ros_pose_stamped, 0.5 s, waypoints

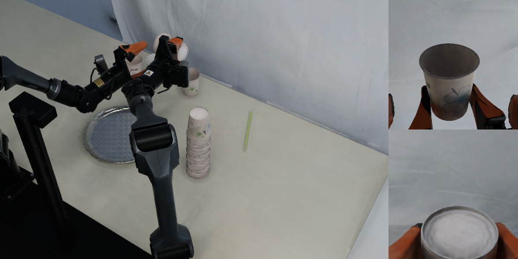R 459 -19 331, 100 7 -4, -4 -6 -100, 56. L 390 49 318, 92 -33 19, -18 6 98, 96. Camera -496 -666 1215, 59 36 -72, 53 -85 0
right_pose: {position: {x: 0.4594, y: -0.0187, z: 0.3314}, orientation: {x: -0.540, y: 0.479, z: -0.486, w: 0.492}}
right_gripper: {position: 0.0562}
left_pose: {position: {x: 0.3897, y: 0.0492, z: 0.3184}, orientation: {x: 0.521, y: 0.365, z: 0.444, w: 0.630}}
left_gripper: {position: 0.0960}

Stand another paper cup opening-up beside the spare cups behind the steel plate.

right_pose: {position: {x: 0.4589, y: -0.0177, z: 0.3313}, orientation: {x: -0.541, y: 0.479, z: -0.486, w: 0.493}}
right_gripper: {position: 0.0499}
left_pose: {position: {x: 0.4157, y: 0.0401, z: 0.3219}, orientation: {x: 0.523, y: 0.364, z: 0.444, w: 0.630}}
left_gripper: {position: 0.0956}
